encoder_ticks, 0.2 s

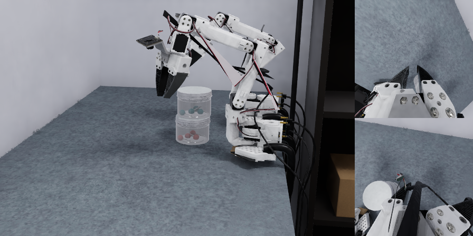R joints -11 -48 27 76 -83, 177 -106 164, 59 4 -81, 13 -99 4, 98. L joints -17 -21 1 94 -51, 184 151 155, 27 3 -96, 73 -66 18, 21. Camera -4 1124 389, 15 -95 -28, -99 -16 0
1927,1507,2357,2908,1100,98,1850,1811,2062,3123,1466,21

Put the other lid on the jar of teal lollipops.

1977,1528,2358,2888,1140,98,1850,1811,2062,3123,1466,20
